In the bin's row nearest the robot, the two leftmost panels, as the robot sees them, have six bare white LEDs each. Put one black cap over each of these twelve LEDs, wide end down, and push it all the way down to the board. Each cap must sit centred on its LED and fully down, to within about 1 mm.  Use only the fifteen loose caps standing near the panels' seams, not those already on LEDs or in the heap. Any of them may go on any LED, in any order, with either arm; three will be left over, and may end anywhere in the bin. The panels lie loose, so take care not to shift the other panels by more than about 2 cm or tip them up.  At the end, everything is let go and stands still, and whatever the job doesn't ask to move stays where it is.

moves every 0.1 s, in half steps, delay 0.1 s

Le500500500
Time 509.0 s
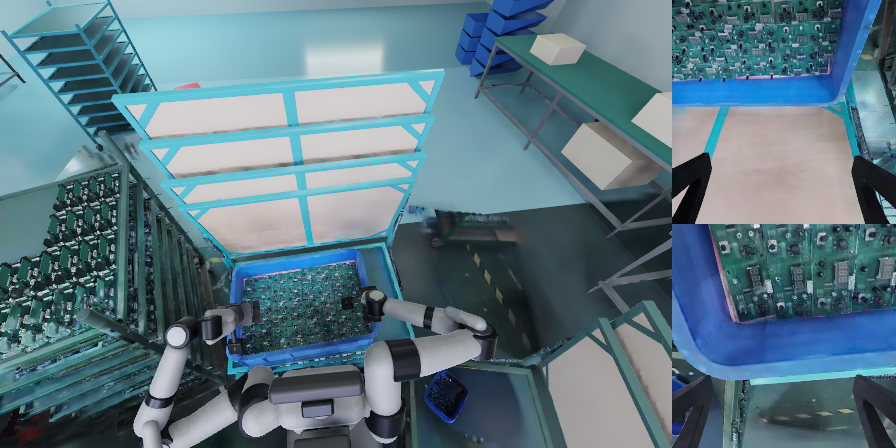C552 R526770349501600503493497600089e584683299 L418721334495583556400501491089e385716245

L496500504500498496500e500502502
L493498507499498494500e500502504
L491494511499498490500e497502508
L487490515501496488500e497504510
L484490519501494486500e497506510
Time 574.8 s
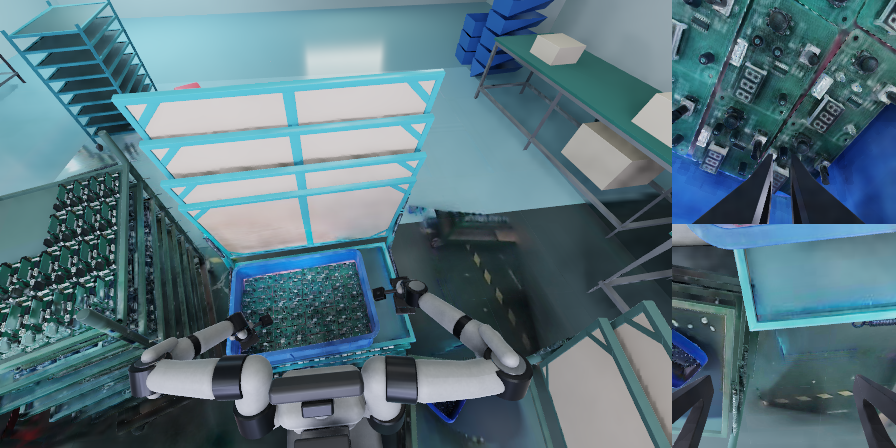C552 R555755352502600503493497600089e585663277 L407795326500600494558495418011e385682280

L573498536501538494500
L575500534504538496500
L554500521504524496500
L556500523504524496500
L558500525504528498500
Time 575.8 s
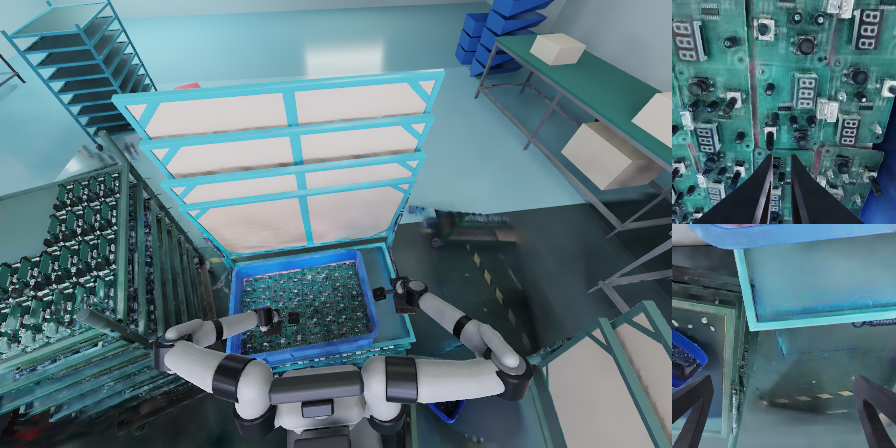C552 R555755352502600503493497600089e585663277 L431795338499600497515497401011e391686294

L520504506502510500500
L510508501502506500500
L506514501504504500500
L504516498504504500500
L506516497504504500500
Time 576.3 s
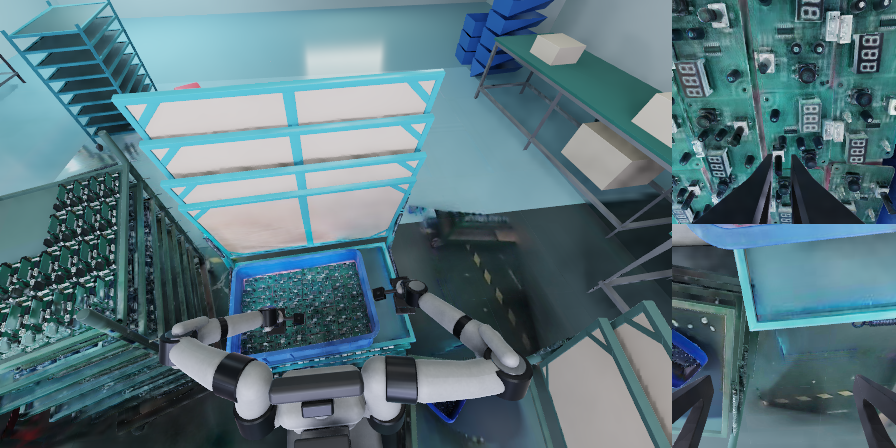C552 R555755352502600503493497600089e585663277 L434797340499600499508499400011e393687296

L504514496
L506516499
L504516500502502500500
L502512500
L502506500
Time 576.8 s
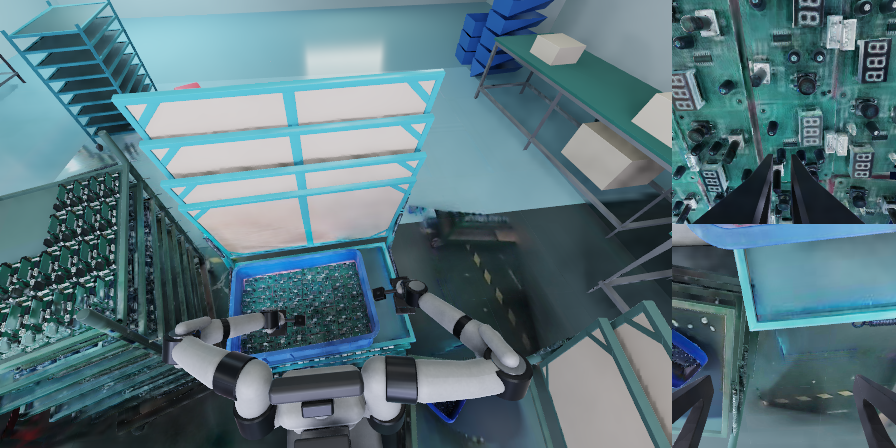C552 R555755352502600503493497600089e585663277 L435800340498600500507500400011e393689297

L502504500
L502504498
L502504498
hold
hold
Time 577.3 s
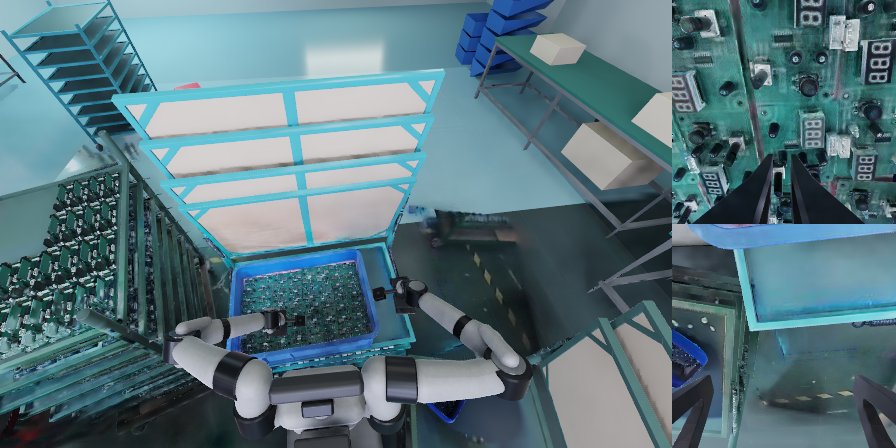C552 R555755352502600503493497600089e585663277 L435800340498600501507501400011e393690298

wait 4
L502500504
L503502506
L501504506
L502506504
L502506502
L502506502
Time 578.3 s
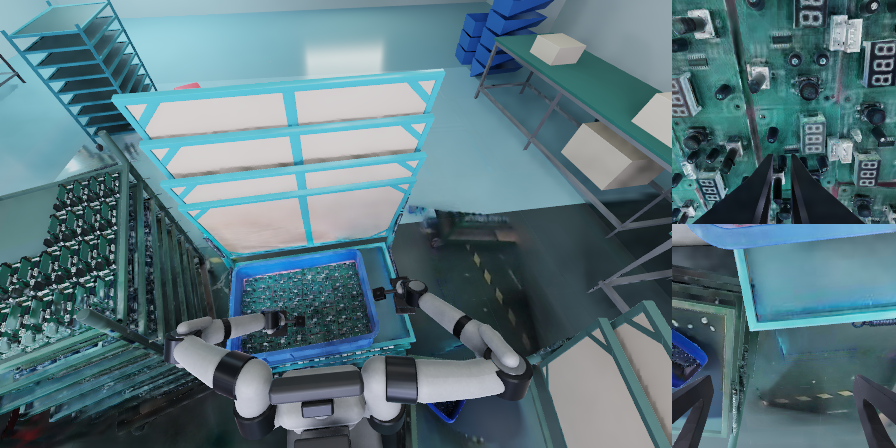C552 R555755352502600503493497600089e585663277 L435802340498600500506500400011e393691298

L502502502
L500500504
L502500504
L502500504
L502498504
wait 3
L498498500
L496496498
L496498496
L496498498
L498496502
L498496502
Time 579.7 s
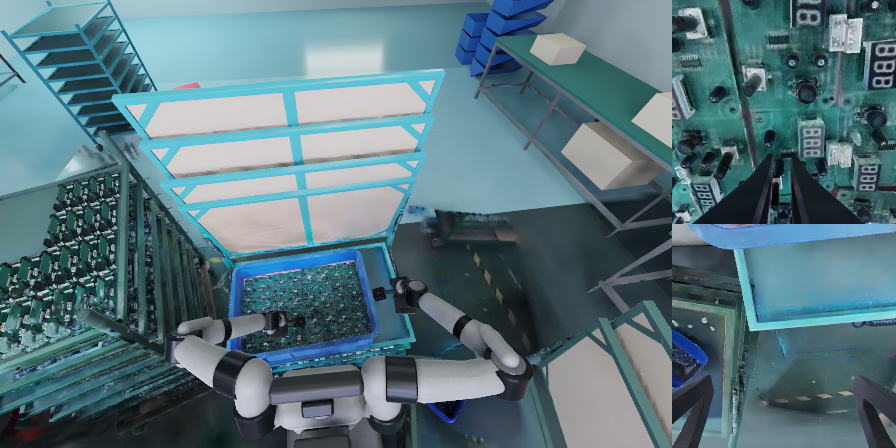C552 R555755352502600503493497600089e585663277 L434802339498600500507500400011e393691298

hold
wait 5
L500500500500500500494
L502500500500500500494
hold
hold
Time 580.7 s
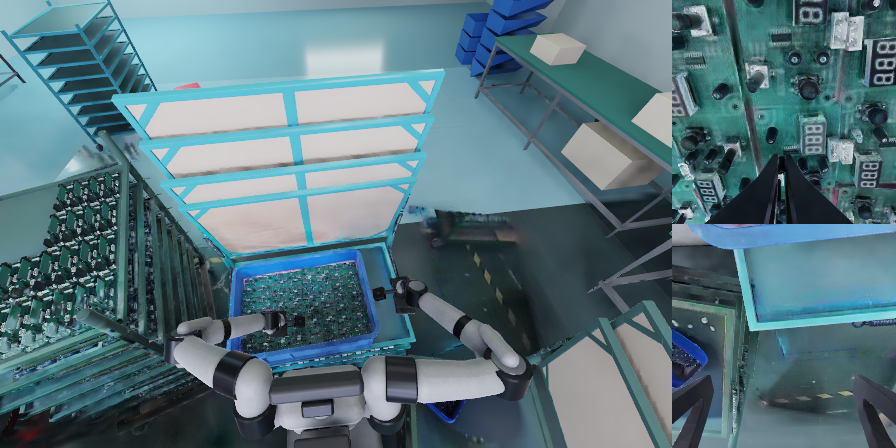C552 R555755352502600503493497600089e585663277 L434802340498600500507500400005e393691298

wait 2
L498492498
L496486496
L496488498
L494498496
L497502494
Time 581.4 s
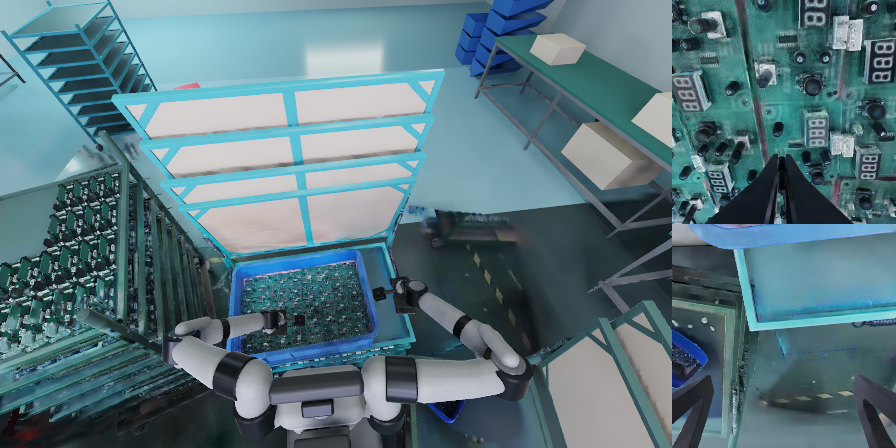C552 R555755352502600503493497600089e585663277 L435800340498600502506502400005e393689297

L499502494
L498500496
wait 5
L500488500
L500476500
L502474498502488500500
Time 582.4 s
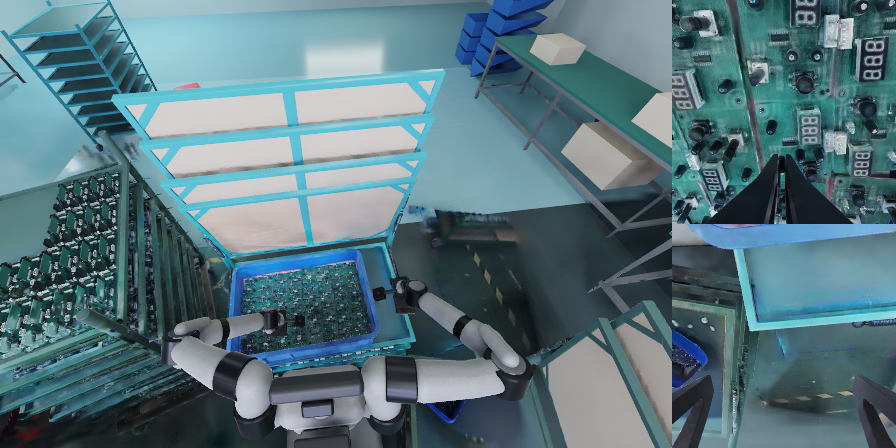C552 R555755352502600503493497600089e585663277 L435799339498600501506501400005e393689297

L504480496502478500500
L511492483502470502500
L516498477502466502500
L521506464500464502500
L519508467500466502500
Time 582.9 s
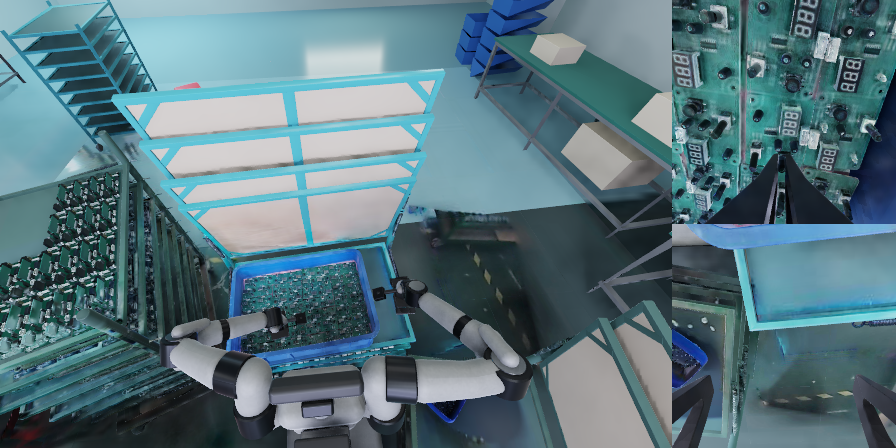C552 R555755352502600503493497600089e585663277 L437795335496600500529501404005e391691296

L514506477500478500500
L510508481498480500500
L503506484500476502500
L509508487502478502500
L507508485500486502500
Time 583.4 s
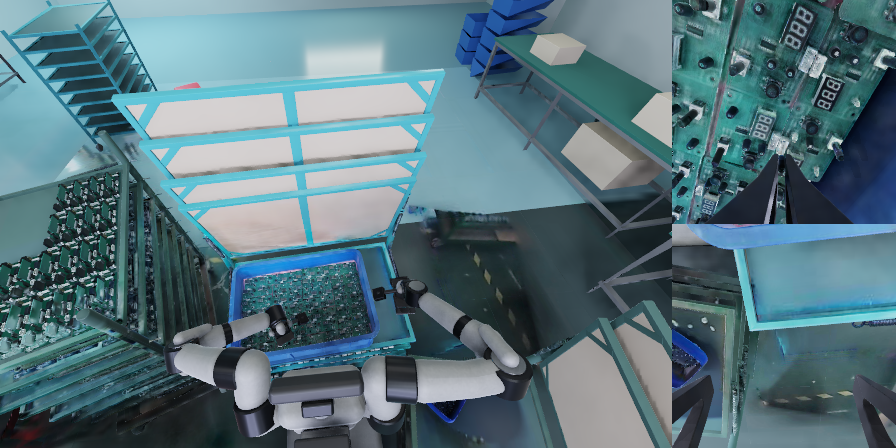C552 R555755352502600503493497600089e585663277 L440795330495600499550502413005e390701294

L503510492500492500500
L502510502e504504504
L502514504502496500500
L499510508
L503508506
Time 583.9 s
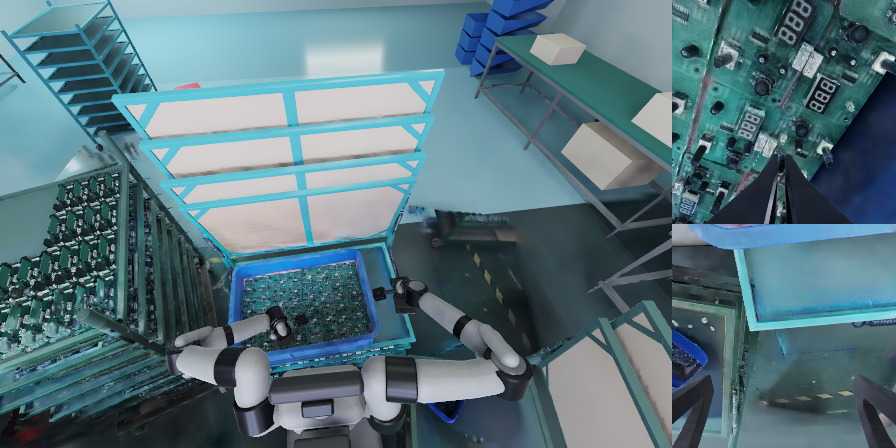C552 R555755352502600503493497600089e585663277 L440797329495600498555501416005e390704294

L504510502
L504508504
L504506504
L501504506
L501504506
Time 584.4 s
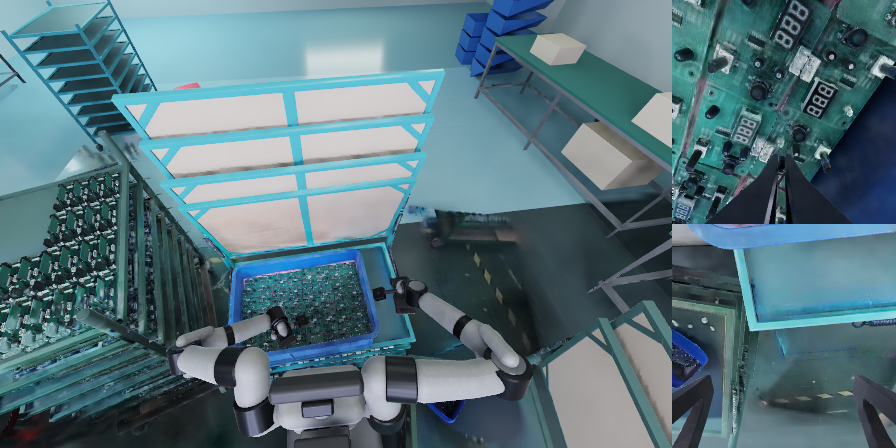C552 R555755352502600503493497600089e585663277 L440798328495600498555501417005e390705294

L501504506
L501504506
L502502504
hold
hold
hold
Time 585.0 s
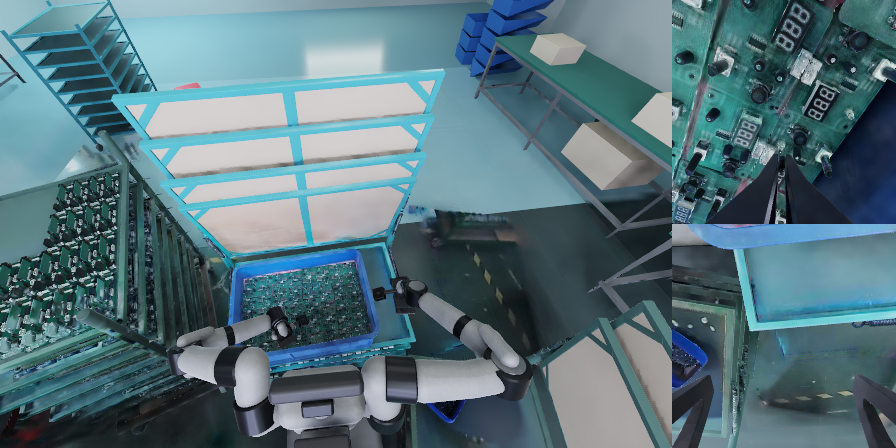C552 R555755352502600503493497600089e585663277 L440798329495600499555502417005e390706294

hold
L500506500
L500510500
L500508498
hold
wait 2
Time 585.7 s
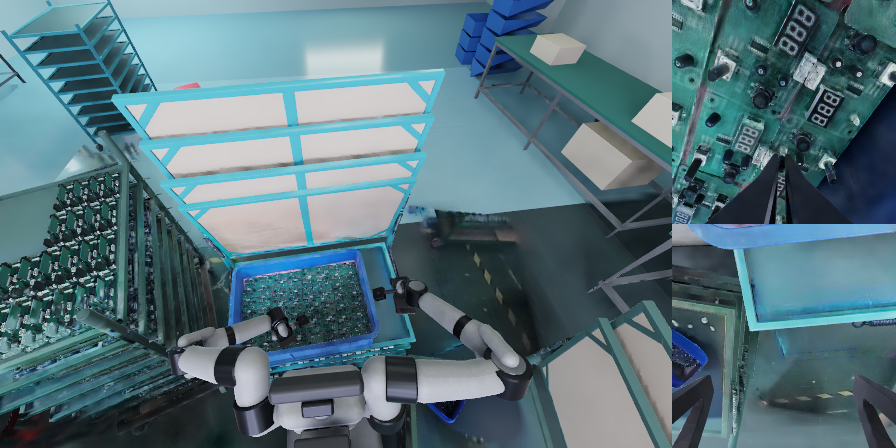C552 R555755352502600503493497600089e585663277 L440800329495600499555502417005e390707294

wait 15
L500502498
L500504498
L500504498
L500506500
L498508502
L498510500
L500510500
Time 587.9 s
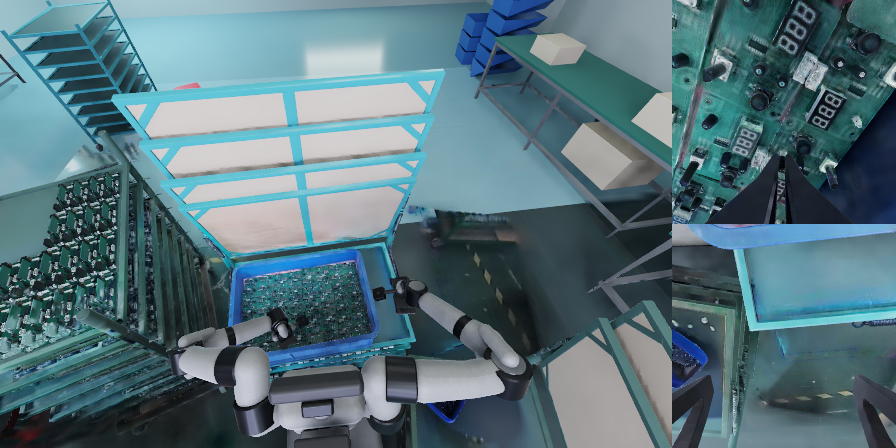C552 R555755352502600503493497600089e585663277 L440801329495600500555503417005e390707294

L500510498
L500510496
L501512492
L499512492
L500500500
